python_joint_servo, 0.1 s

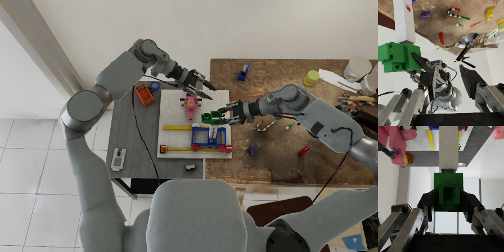R joints -134 -31 85 95 -109 -2 52, 464 -80 239, -1 87 -50, -100 -1 1, 38. L joints -38 -71 94 -52 93 17 -75, 551 -69 275, -30 -84 -44, 93 -37 7, 36. Camera -7 4 1229, 40 2 -91, 1 -100 -1
right.servo_j([-2.334, -0.537, 1.476, 1.650, -1.902, -0.041, 0.910])
right.gripper.move(0.038)
left.servo_j([-0.664, -1.245, 1.632, -0.899, 1.631, 0.302, -1.309])
left.gripper.move(0.036)

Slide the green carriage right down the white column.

right.servo_j([-2.337, -0.537, 1.473, 1.660, -1.910, -0.037, 0.888])
right.gripper.move(0.000)
